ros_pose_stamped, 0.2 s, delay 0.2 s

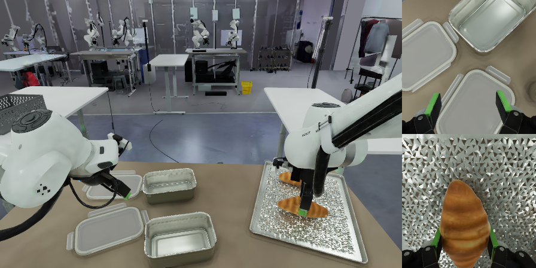R 496 -364 35, -1 0 -100, 92 -38 0, 63. L 472 217 117, 47 -17 -87, -50 -86 -10, 76. Camera -80 -44 573, 90 1 -44, 1 -100 -1
right_pose: {position: {x: 0.4959, y: -0.3636, z: 0.0348}, orientation: {x: 0.832, y: 0.555, z: -0.004, w: 0.000}}
right_gripper: {position: 0.0633}
left_pose: {position: {x: 0.4717, y: 0.2166, z: 0.1171}, orientation: {x: 0.930, y: -0.261, z: 0.258, w: 0.019}}
left_gripper: {position: 0.0763}

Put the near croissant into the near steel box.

right_pose: {position: {x: 0.4819, y: -0.3276, z: 0.0754}, orientation: {x: 0.819, y: 0.574, z: -0.005, w: 0.001}}
right_gripper: {position: 0.0228}
left_pose: {position: {x: 0.4609, y: 0.2172, z: 0.1261}, orientation: {x: 0.958, y: -0.162, z: 0.237, w: 0.011}}
left_gripper: {position: 0.0606}
